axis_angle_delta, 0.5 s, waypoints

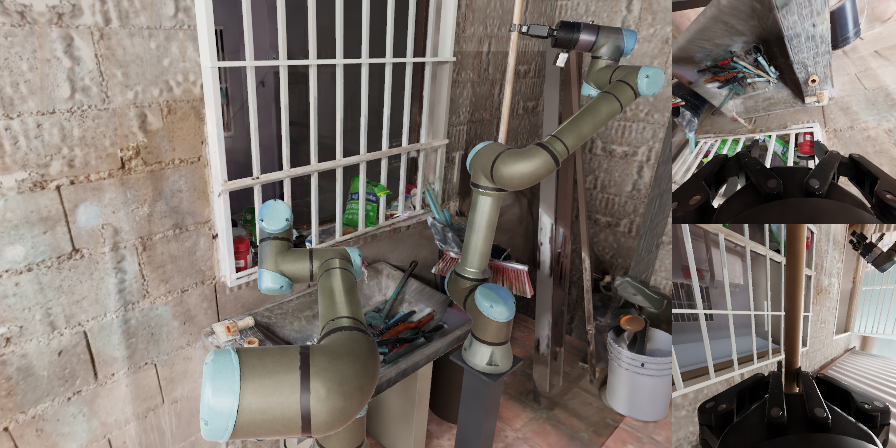R 181 -523 965, 77 63 14, -63 77 0, 21. L 382 201 371, 64 -40 -66, 42 90 -14, 87. Camera -592 804 909, 72 -60 -36, -64 -77 0

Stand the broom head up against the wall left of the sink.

right position: 12.3 15.4 0.8; rotation: 0.02 -0.03 1.00 16.7; gripper: 0.0
left position: -0.2 -12.4 -3.7; rotation: -0.36 -0.57 -0.74 22.1
